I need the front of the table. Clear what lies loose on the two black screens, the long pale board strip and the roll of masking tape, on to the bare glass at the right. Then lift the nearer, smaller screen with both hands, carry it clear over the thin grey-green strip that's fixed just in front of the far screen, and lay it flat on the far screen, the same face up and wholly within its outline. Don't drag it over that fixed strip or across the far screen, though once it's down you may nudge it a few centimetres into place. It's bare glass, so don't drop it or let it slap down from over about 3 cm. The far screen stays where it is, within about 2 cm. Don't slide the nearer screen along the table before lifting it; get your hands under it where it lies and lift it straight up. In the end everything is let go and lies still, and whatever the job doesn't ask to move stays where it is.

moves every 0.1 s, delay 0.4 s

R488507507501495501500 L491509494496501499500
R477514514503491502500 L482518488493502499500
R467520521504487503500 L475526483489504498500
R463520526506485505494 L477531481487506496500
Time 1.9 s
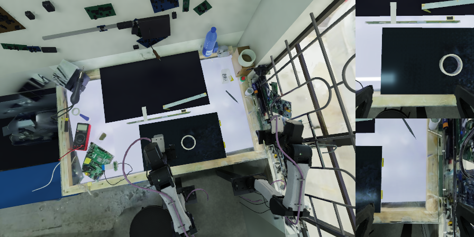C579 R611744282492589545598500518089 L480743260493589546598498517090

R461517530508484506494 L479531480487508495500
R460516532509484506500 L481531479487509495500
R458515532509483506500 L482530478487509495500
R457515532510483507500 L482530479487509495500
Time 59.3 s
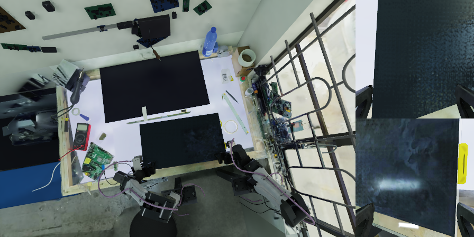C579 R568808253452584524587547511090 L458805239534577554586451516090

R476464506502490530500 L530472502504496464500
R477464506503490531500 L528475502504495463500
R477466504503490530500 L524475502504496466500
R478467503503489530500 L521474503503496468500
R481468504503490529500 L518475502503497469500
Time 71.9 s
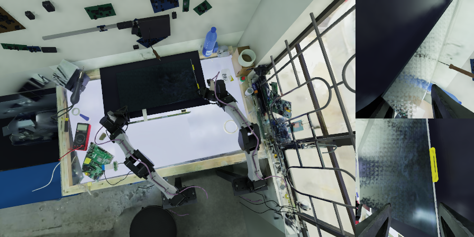C579 R533806352429561536565576501051 L420808325523547585487415551038

R531499505508501496500 L489500481502497507500
R533498506508502496500 L490502478500496506500
R532502503507502495500 L490505477499496506500
R527498498502502494500 L491499478497496505500
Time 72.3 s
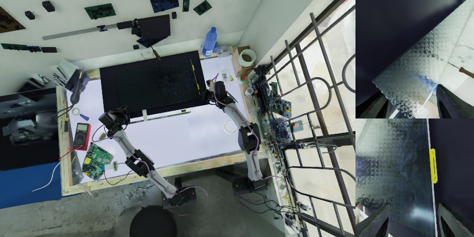C579 R534809351430560538567573507051 L422808324526558577487423563049

R524492496497502494500 L493494478495496503500
R521479489497502494500 L493479479496496504500
R519468482497502494500 L492464480499496505500
R518457480500503495500 L488451483502496508500
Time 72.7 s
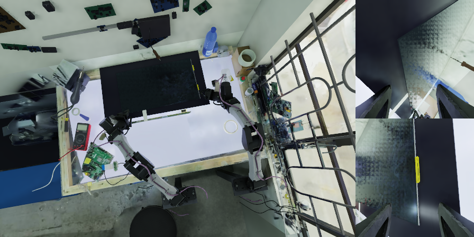C579 R543809352430559541568573511051 L425808316529558576485424563049

R517455479501503496500 L486445485504496510500
R515476485500503495500 L485463490503496509500
R514498490498503495500 L486484494501497508500
R513516493496504494500 L486501498500497506500
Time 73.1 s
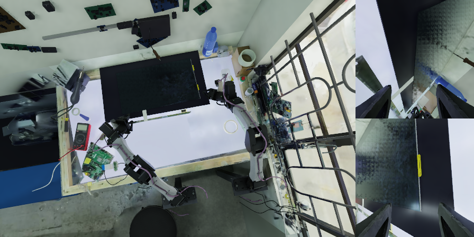C579 R546801350431560540568572510051 L427803309531560574481428567049

R513523494494504494500 L486507499499497506500
R513520495495504494500 L485507500499496507500
R512517497496504494500 L484506501500496507500
R512517497496504494500 L484506501500496507500
